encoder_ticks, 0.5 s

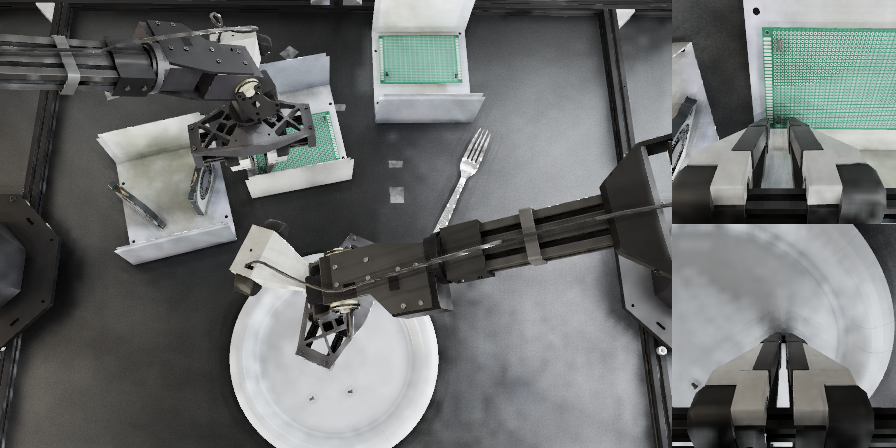R joints 6 31 0 -1 60 30, -47 0 15, 1 -1 -100, 91 -40 1, 3. L joints 25 20 19 -6 54 -73, 152 106 18, -9 -1 -100, 21 -98 -1, 13. Camera -161 11 788, 29 -1 -96, 0 -100 1
2115,2399,2044,2037,2728,2395,3,2335,2280,2261,1983,2660,1215,13

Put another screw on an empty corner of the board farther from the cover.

2112,2387,2045,2038,2742,2392,0,2335,2280,2261,1982,2660,1217,13
